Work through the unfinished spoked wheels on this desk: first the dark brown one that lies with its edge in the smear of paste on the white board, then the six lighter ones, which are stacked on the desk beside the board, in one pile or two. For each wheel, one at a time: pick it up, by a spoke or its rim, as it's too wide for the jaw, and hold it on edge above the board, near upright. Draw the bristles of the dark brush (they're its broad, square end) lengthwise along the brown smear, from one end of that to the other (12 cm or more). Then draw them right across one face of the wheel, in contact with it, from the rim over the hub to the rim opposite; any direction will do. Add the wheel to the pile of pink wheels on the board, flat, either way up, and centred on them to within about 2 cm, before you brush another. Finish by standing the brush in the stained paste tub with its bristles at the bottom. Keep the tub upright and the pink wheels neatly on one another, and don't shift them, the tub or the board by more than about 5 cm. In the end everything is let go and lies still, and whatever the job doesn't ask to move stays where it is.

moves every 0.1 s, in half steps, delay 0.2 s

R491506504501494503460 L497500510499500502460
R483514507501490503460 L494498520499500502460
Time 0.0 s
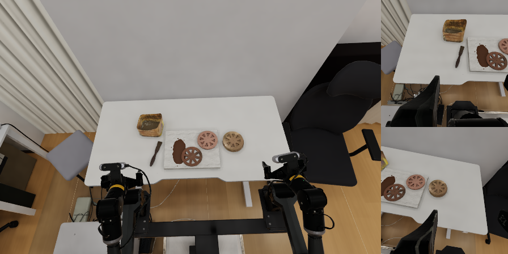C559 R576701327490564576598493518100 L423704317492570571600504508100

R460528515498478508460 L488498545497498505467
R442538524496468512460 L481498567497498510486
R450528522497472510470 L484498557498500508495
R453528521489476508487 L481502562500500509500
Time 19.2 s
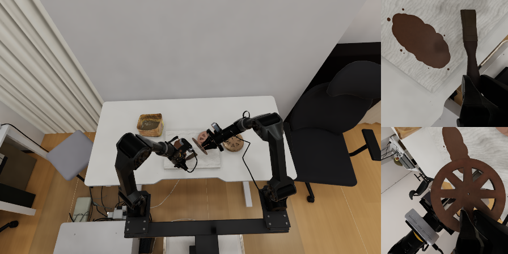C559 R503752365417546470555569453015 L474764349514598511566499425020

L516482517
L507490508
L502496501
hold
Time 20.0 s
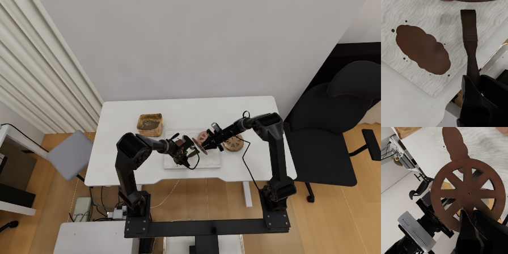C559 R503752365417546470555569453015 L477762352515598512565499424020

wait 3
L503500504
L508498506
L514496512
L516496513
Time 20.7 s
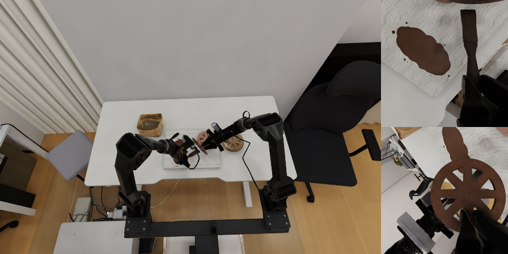C559 R503752365417546470555569453015 L477761353516598513565500424020

L510486507
L506474501
L502452496
L500434496
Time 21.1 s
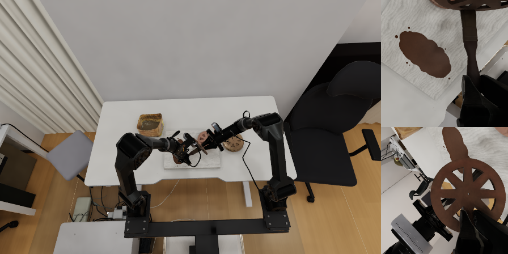C559 R503752366416546470555569453015 L478759354515598512565500424020

L498426495
L497424496
L497424496
L497422496
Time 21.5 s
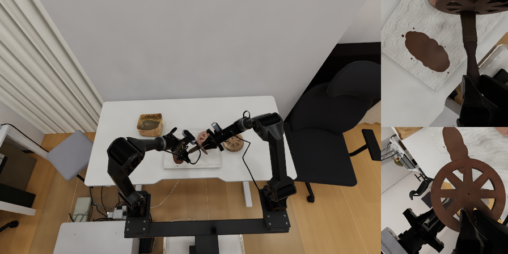C559 R503752366416546470555569453015 L477747354515598512566500425020

L497422494
L497422494
L479434480
L462448464
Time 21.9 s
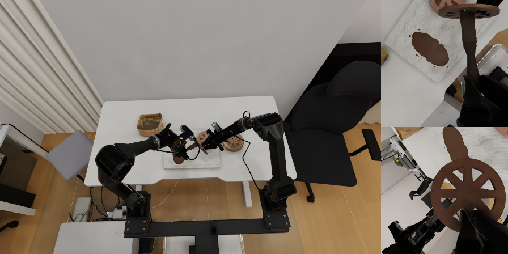C559 R503752366416546471555569453015 L476736353514598512566500425020

R503506504505500496490 L458478464
R503510506511502492490 L457508466
R507520513522504484490 L461532489494494508490
R509526518533506476490 L464542508493488510490
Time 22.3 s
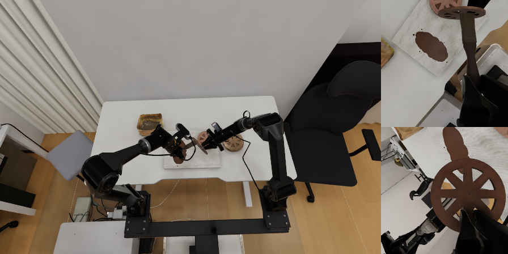C559 R503752366417547471555569453015 L472728349517598514565500424020

R509530525539504473490 L474546529493484510490
R512530529541504469490 L478550543493484510490
R514532530541502469490 L479552548493482510490
R514532530542502468490 L483548554494482508490
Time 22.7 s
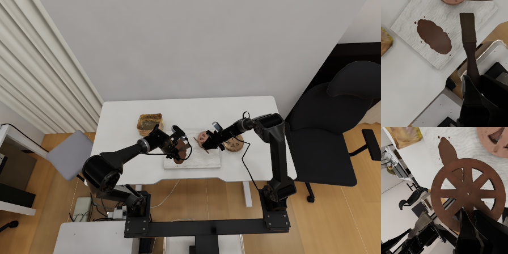C559 R505756368423560481563569464015 L466733349512599510570499428020

R513532532542500468490 L485550555494484508490
R513530532542498468490 L486550553495486509490
R515530532540496467490 L485552551495486509490
R516530533540496467490 L483554550495486509490
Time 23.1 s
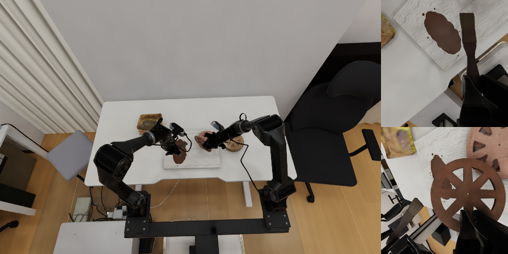C559 R507762372436577497576562481015 L463742358506600505577499436020

R516528533539496464490 L483554550495488509490
R519528533539494464490 L483556550496488507490
R518526534539494464490 L484556548496488507490
R519526533537492463490 L482556547497488505490
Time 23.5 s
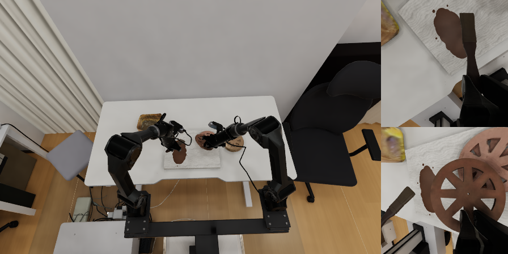C559 R509767375449585509585552494015 L462749364502600502581500441020

R519530533536492460490 L482554543497490505490
R522534532535492459490 L484550539497492505490
R520532535535490459490 L488542532498494504490
R518526539535490459490 L489536526498494504490
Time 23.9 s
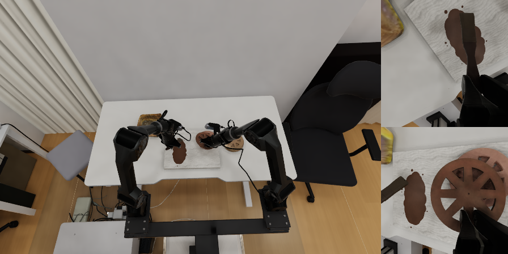C559 R511771379465591523594535507015 L459757371499600499585500447020

R516524538534490461490 L493528519
R515524532529492466490 L494522512
R511516526521496477490 L494516508
R509512523515498485490 L495512506
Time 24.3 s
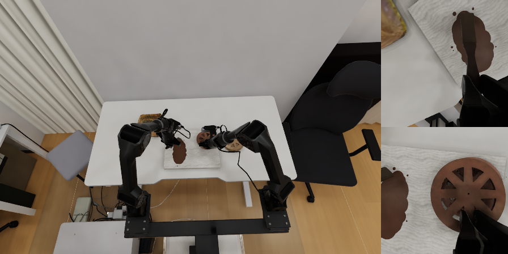C559 R513776382481592536598513517015 L458762374499600498586500449020

R503510520509500491490 L495510506
R502512517506500492490 L495508506
R501514516506500492490 L495508504
R503514515506502492490 L496506503
